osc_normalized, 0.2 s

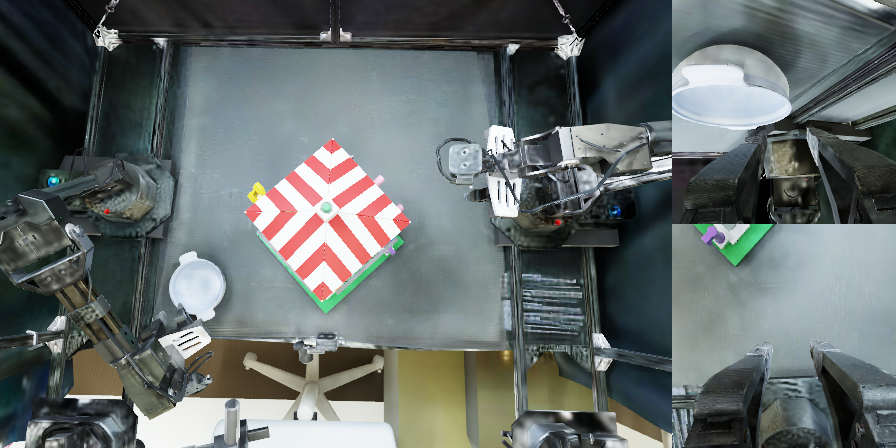R -9 -261 209, 0 33 -94, 100 0 0, 28. L -260 320 92, 57 28 -77, -45 89 0, 31. Camera -218 -22 935, 18 1 -98, 3 -100 0

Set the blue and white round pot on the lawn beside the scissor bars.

[0.004, -0.001, 0.001, 0.000, 0.000, 0.000, 0.06, -0.007, -0.005, 0.002, 0.000, 0.000, 0.000, -0.06]
